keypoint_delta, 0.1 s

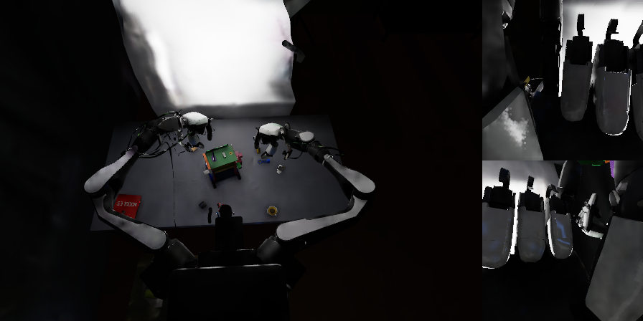R 94 1009 605, -72 55 -43, 48 -7 -87, 39, tips 38 107 72, 42 42 78, 24 76 9, 40 74 -4, 55 73 -17. L -143 978 629, 64 59 -49, 56 8 82, 35, tips 32 -101 73, 32 -41 76, 19 -71 12, 33 -72 -1, 47 -71 -13. Camera 1194, 1 88 48, 100 -1 0

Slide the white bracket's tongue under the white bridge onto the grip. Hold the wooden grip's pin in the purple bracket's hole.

R526513517511512490526509485t500499500i500501500m500500500l500500500 L486509496510500529516499511t500501500i500499500
